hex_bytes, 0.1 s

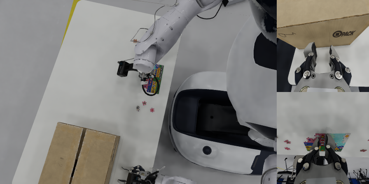R 31 952 306, 1 100 -3, 21 3 98, 16. L -63 855 -128, -90 38 20, 26 11 96, 41. Camera 968, 0 97 23, 100 0 0

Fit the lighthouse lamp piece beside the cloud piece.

82880080C800800800FFF8008008008008008009C5
